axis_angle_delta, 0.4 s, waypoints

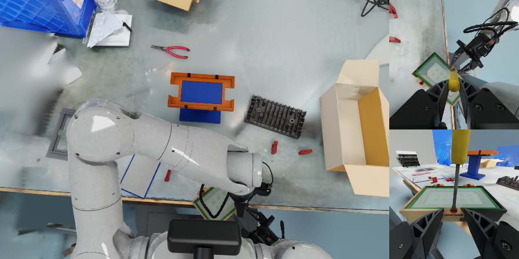R 112 -148 42, 70 62 -34, 67 -75 0, 42. L 152 -127 190, -20 -19 -96, -98 7 19, 22. Camera 99 18 1038, 31 2 -95, 5 -100 0

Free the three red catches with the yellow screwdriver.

right position: 0.0 0.0 0.1; rotation: 0.94 -0.34 -0.08 0.2; gripper: 5.6
left position: 0.7 0.2 2.6; rotation: -0.37 -0.03 -0.93 3.7; gripper: 0.0
